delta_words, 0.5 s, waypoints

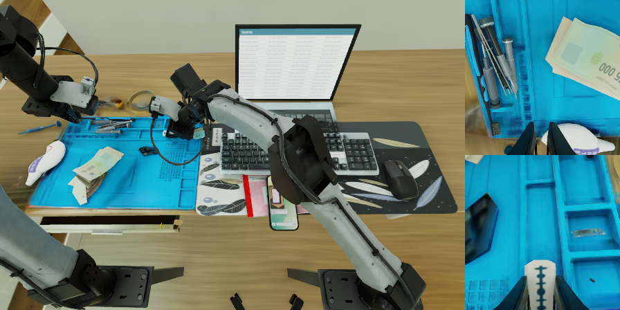R -199 538 352, -71 71 0, 5 6 100, 20. L -404 423 323, 0 100 -1, -5 -1 -100, 11. Camera 564, -1 89 45, 100 1 0

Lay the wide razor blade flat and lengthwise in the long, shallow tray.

R left 12 up 19 away 4 tipaway 2 ccw 1 tipleft 4 close 3 L right 0 close 1
